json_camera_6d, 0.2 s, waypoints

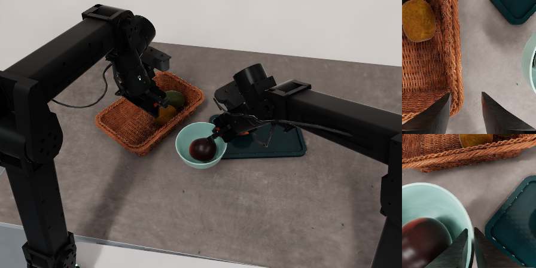R 39 -7 766, -51 23 82, 70 -44 56, 6. L -121 -54 757, 20 58 79, 72 45 -52, 29. Camera 722, 0 -63 -78
{"right": {"position": [0.039, -0.007, 0.766], "rotation": [-0.491, -0.869, -0.058, 0.703, -0.435, 0.562], "gripper": 0.006}, "left": {"position": [-0.121, -0.054, 0.757], "rotation": [0.660, -0.674, 0.332, 0.724, 0.451, -0.522], "gripper": 0.029}}

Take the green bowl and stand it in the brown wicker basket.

{"right": {"position": [0.031, -0.013, 0.771], "rotation": [-0.530, -0.846, -0.064, 0.658, -0.457, 0.599], "gripper": 0.000}, "left": {"position": [-0.104, -0.054, 0.745], "rotation": [0.660, -0.682, 0.315, 0.713, 0.437, -0.547], "gripper": 0.028}}
